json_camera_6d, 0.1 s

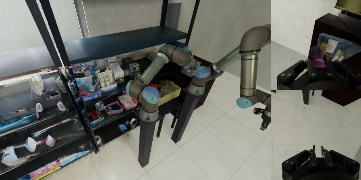R 966 282 973, 29 73 62, 69 -61 39, 24. L 716 -301 1559, 61 40 69, -68 -18 71, 46. Camera 785, 1 -77 -64
{"right": {"position": [0.966, 0.282, 0.973], "rotation": [-0.662, -0.314, 0.681, 0.691, -0.607, 0.392], "gripper": 0.024}, "left": {"position": [0.716, -0.301, 1.559], "rotation": [-0.405, 0.900, -0.159, -0.681, -0.182, 0.709], "gripper": 0.046}}

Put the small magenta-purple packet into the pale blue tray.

{"right": {"position": [0.966, 0.282, 0.973], "rotation": [-0.661, -0.314, 0.682, 0.691, -0.608, 0.390], "gripper": 0.024}, "left": {"position": [0.704, -0.316, 1.611], "rotation": [-0.463, 0.866, -0.189, -0.788, -0.305, 0.535], "gripper": 0.006}}
